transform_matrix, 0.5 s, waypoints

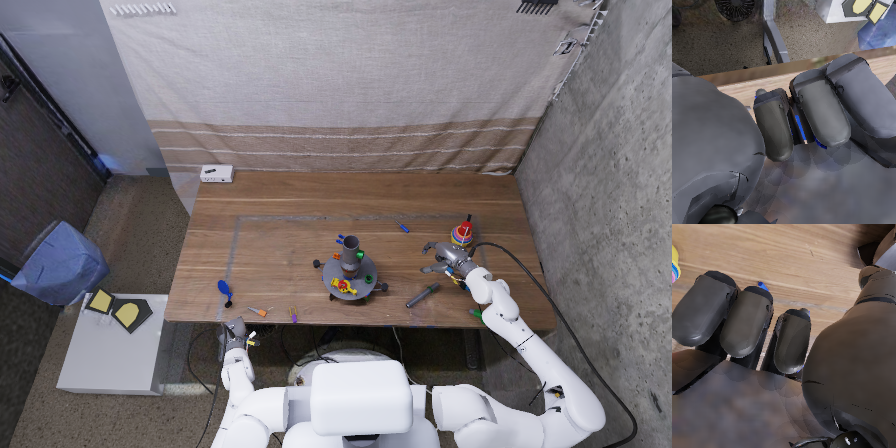R 491 -257 209, 8 45 -89, -96 28 5, 58, tips -56 -131 234, -56 -199 235, -22 -142 136, 2 -144 130, 17 -149 127. L 298 376 34, -4 1 -100, 71 70 -2, 86, tips -84 122 214, -86 221 214, -40 150 120, -16 154 117, 1 158 112. Camera -108 40 1402, 54 1 -84, -1 -100 -2
right matrix: -0.276 -0.958 0.083 0.491 -0.848 0.283 0.448 -0.257 -0.452 0.053 -0.890 0.209; gripper: 0.058; thumb: -0.056 -0.131 0.234; index: -0.056 -0.199 0.235; middle: -0.022 -0.142 0.136; ring: 0.002 -0.144 0.130; little: 0.017 -0.149 0.127
left matrix: -0.704 0.709 -0.036 0.298 0.709 0.705 0.014 0.376 0.035 -0.016 -0.999 0.034; gripper: 0.086; thumb: -0.084 0.122 0.214; index: -0.086 0.221 0.214; middle: -0.040 0.150 0.120; ring: -0.016 0.154 0.117; little: 0.001 0.158 0.112

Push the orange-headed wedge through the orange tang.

right matrix: -0.276 -0.958 0.083 0.491 -0.847 0.283 0.449 -0.257 -0.454 0.053 -0.890 0.209; gripper: 0.060; index: -0.055 -0.198 0.235
left matrix: -0.916 0.402 -0.011 0.386 0.402 0.915 -0.039 0.362 -0.006 -0.040 -0.999 0.038; gripper: 0.088
